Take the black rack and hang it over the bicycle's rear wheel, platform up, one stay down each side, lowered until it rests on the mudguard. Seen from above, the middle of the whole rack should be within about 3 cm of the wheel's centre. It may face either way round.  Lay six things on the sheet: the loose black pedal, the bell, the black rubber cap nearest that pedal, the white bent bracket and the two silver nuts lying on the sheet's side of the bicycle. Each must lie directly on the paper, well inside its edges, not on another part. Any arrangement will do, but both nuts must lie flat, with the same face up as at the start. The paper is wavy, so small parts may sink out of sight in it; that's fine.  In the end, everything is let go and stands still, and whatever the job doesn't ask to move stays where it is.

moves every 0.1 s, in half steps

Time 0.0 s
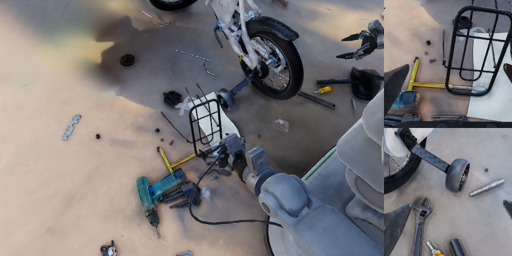C563 R643689433432566533545501589102e722599335 L512682333452558566583506556102e592610208

L499502504504496495500
L499502507507492492500
L498504514512486486500e490510505
L499506520519480482500e486514507
L500508524520480480500
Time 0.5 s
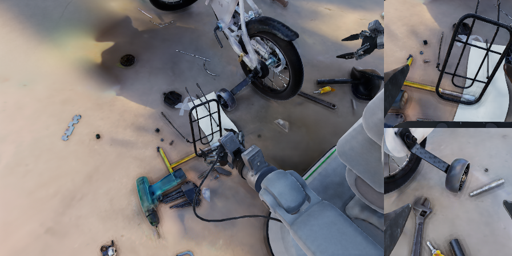C563 R643689433432566533545501589102e722599335 L511683336451557566575489565102e591612210

L502510523520478477500
L499506523520478477500e495518515
L497506521521478479500e481516507
L500508524520480480495
L502512523520478477495
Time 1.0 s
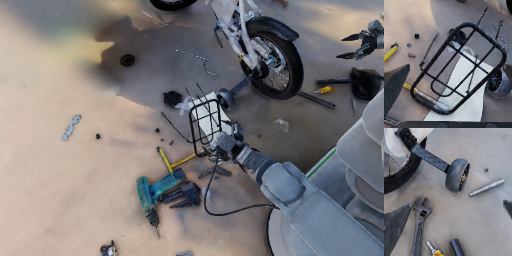C563 R643689433432566533545501589102e722599335 L511684342449554566555462574100e594617216

L499508523520478477495e494518516
L497508521518478479500e478518507
L500508524520480480500
L502508525521478479500
L500508524520478477500e493518518
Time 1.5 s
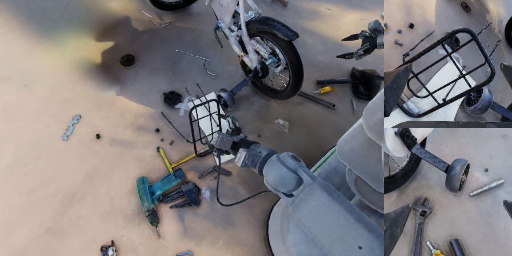C563 R643689433432566533545501589102e722599335 L511686347446553565529439574097e596622222

L499506523520478477500e477518509
L500508524520480480495
L502508523520480480495
L501506514510488488500e476512500
L498504511509488489500e460512492
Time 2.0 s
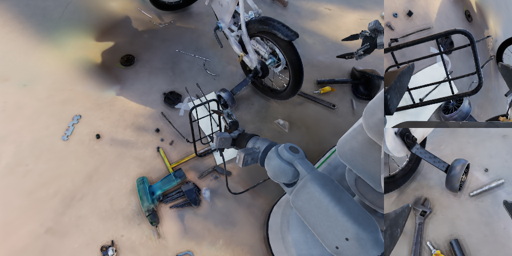C563 R643689433432566533545501589102e722599335 L510687352443552564505425566092e593625225

L500504516512488486500
L504506517512488486500
L499504513513488488500e478512504
L498504514513486488500e463512500
L500504516510488488500
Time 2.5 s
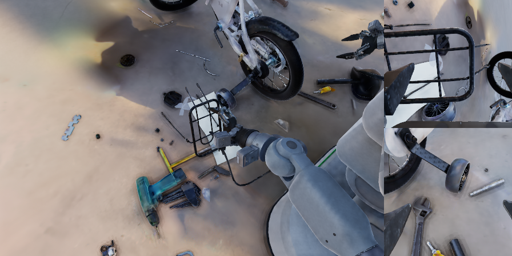C563 R643689433432566533545501589102e722599335 L510688356442552563488418556092e588628226

L504504514508492491500
L499502504e477504496
Le472502489
hold
hold
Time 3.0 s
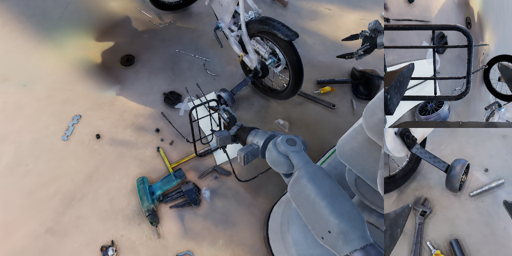C563 R643689433432566533545501589102e722599335 L510688357442551563485417554092e586630228

hold
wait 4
L487518521499492504500
L475534542499482510500
L480538551498482509500e475546574
L483534544499490504500e451536547
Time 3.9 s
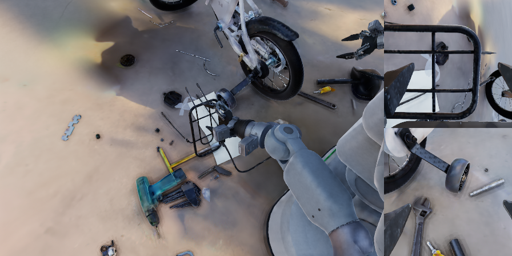C563 R643689433432566533545501589102e722599335 L506694364432549555483417553092e585636238

L482526540
L482520530
L486516522
L492508512499500502460e474508509
L496502505499500502460e476504500
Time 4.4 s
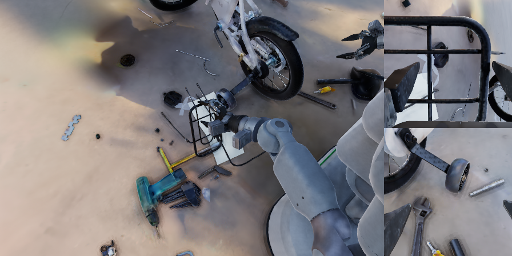C563 R643689433432566533545501589102e722599335 L502698369432548555484417553074e578640244

L500500503500500500460
L502502501501500498460
L503502500500500500460
L504502501500500500460
L500468500500502500490
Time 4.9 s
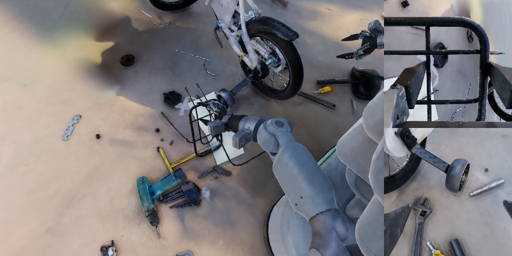C563 R643689433432566533545501589102e722599335 L502698369432549554483417554067e575639243

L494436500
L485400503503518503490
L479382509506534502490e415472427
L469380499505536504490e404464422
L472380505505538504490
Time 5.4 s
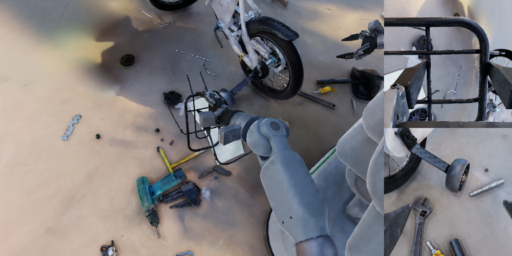C563 R643689433432566533545501589102e722599335 L500678369448551569495418557062e560633229

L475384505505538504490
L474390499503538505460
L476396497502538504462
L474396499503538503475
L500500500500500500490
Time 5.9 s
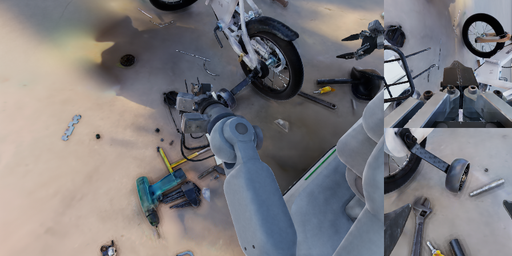C563 R643689433432566533545501589102e722599335 L494655369470549582513417554000e539621218

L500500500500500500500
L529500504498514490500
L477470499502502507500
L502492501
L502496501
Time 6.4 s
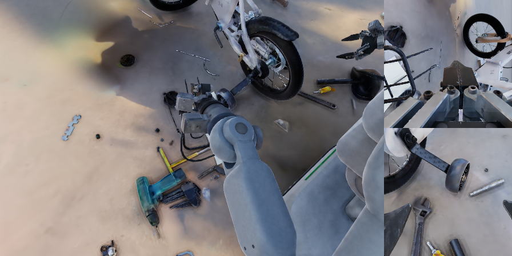C563 R643689433432566533545501589102e722599335 L496656369474550582513417555000e540621218

L502496501
L502496501
L504514498502494501514
L510532495500486503511
L519554493499480502524
L519560493499478504518
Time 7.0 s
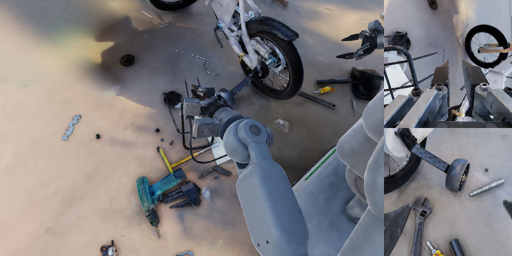C563 R643689433432566533545501589102e722599335 L497662368462548579510417555019e547625220

L521566491499478504527
L521566491499478502519
L522566490499478502527
L521564491499476504519e572526530
L515544495499486502511e547516519
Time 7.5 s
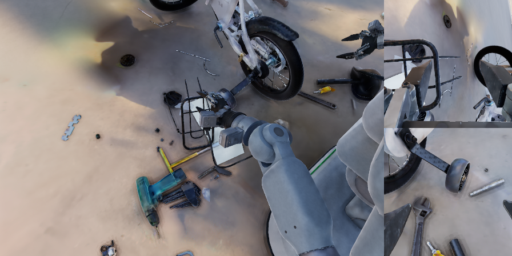C563 R643689433432566533545501589102e722599335 L501676367445546570502417556056e563632226

L515540495498490499519
L504536493499486504517
L514542496499486502511
L508528497499492502500
L504520498499494502516
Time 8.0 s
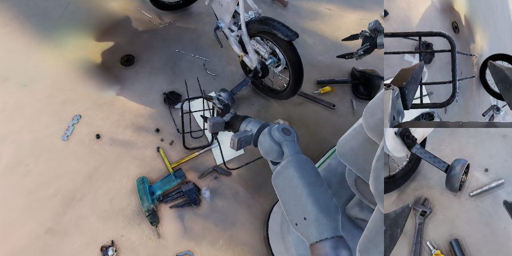C563 R643689433432566533545501589102e722599335 L503683365437545564498417556075e570634230

L503518497499492502516
L506520500500494500511
L504518498502494501500
L503516497500494503500
L506518500499496502500
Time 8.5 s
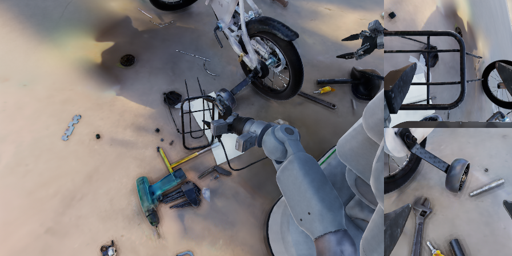C563 R643689433432566533545501589102e722599335 L505687365433544560496417556088e574635233

L503518500499494502500
L500510500
L502506501
hold
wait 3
L483516520
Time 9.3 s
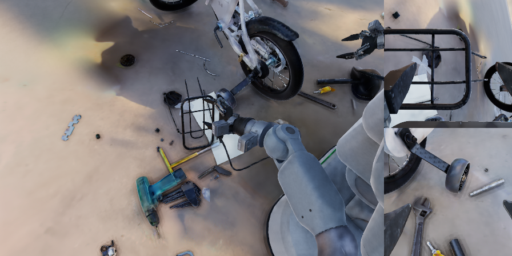C563 R643689433432566533545501589102e722599335 L504689365432544558495417556088e575636236

L469530542
L465534546
L472532539
L476530534
L479522527e471512528
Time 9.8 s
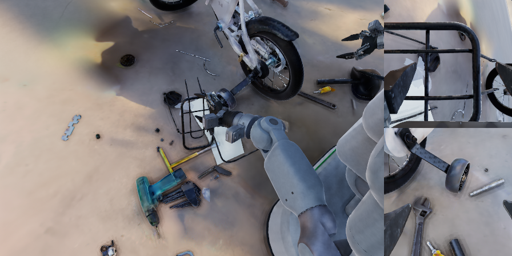C563 R643689433432566533545501589102e722599335 L497696375431544558495417556088e571641246

L482516521e470508519
L492510512500502500460
L499504504500502500460
L501504498500502500460
L500498500502500501460
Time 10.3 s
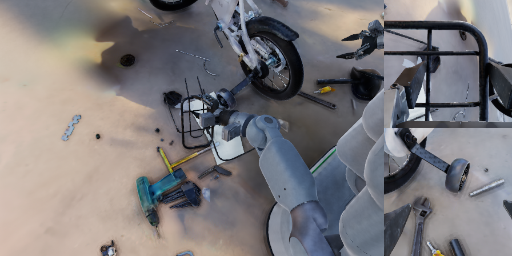C563 R643689433432566533545501589102e722599335 L496698377432544559495417556067e568642248

L500498500500500500460
L500498500500500500460
L500468500
L498438499
L494398500503514503490
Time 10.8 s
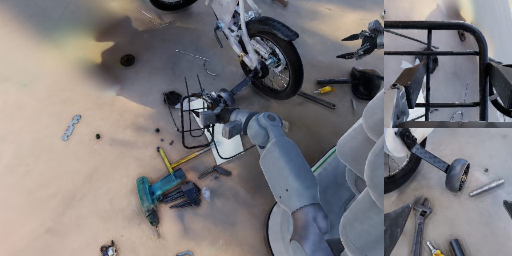C563 R643689433432566533545501589102e722599335 L496692377433545560495418557067e565640245

L490378499503526503490
L482370490503530503490
L485366493504534501490
L487366491504536501490
L485366490505536504490
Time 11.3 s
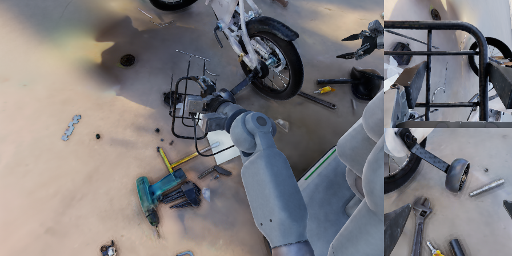C563 R643689433432566533545501589102e722599335 L494663374455546577512418556067e548631228

L487414494505520504490
L493462499505504504490e498494493
L504494501e510504501
L500494503
L497492503
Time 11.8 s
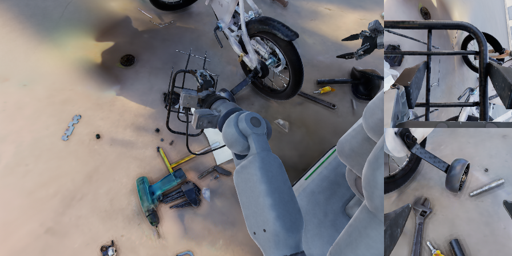C563 R643689433432566533545501589102e722599335 L493657373459544580516417554067e544627224

L499492502
L499492502
L499494502
hold
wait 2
L510480504500512506490
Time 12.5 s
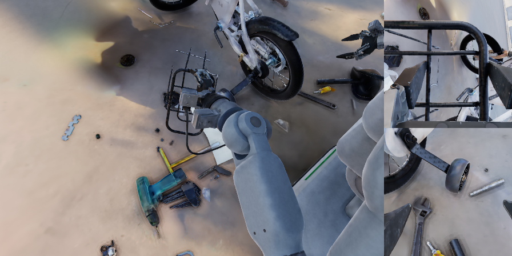C563 R643689433432566533545501589102e722599335 L493655374460543581518417553067e543626223

L522460506499524513490
L526446504501530517490
L531446503503532518490
L531446503501532520490
L533448505501534520490
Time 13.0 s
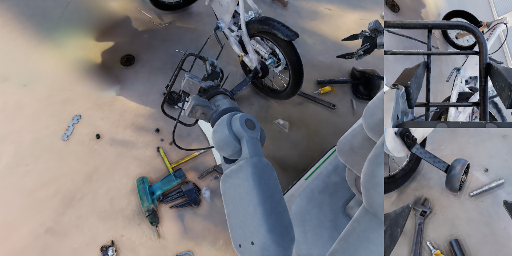C563 R643689433432566533545501589102e722599335 L501641376478536591544421542067e532616217

L533448508503534518490
L532452506500532518490
L530450508501532520490
L532446509504534520490e461468503
L532450509501534520490e461474508
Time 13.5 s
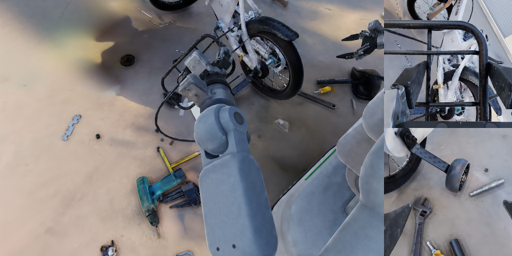C563 R643689433432566533545501589102e722599335 L511628378503533594568430522067e520606216

L526452509501532520490
L525452511501532520490
L528456511501530520490
L531458513503530518490
L534460513503532518490e440460533
